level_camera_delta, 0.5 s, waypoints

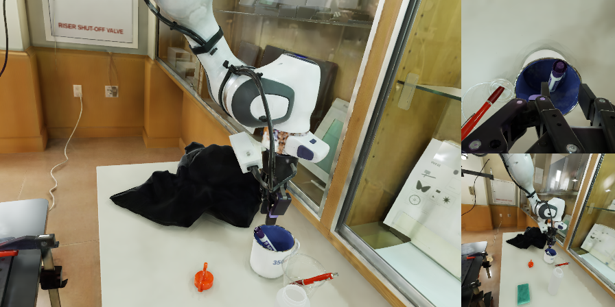R 136 401 580, 0 100 0, -17 0 99, 37. Camera 545, 5 41 91, 99 -12 0

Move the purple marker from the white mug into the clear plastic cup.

R493493496500498500501
